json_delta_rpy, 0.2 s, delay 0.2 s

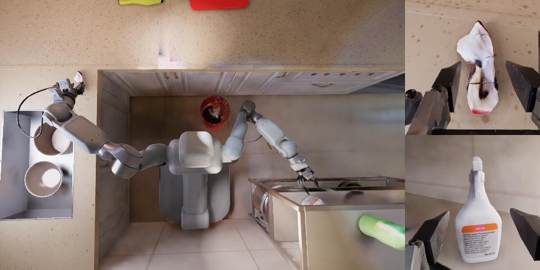R -238 -702 702, -87 -49 -4, -49 87 1, 68. L 390 611 849, 69 12 -71, 18 -98 0, 48. Camera 20 8 1942, 8 -4 -100, -3 -100 4

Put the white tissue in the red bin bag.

{"right": {"position": {"x": 0.1, "y": 0.1, "z": -0.2}, "grip": 0.68}, "left": {"position": {"x": -2.6, "y": -0.1, "z": 5.7}, "rotation": {"roll": -0.2, "pitch": -0.3, "yaw": 0.0}, "grip": 0.27}}
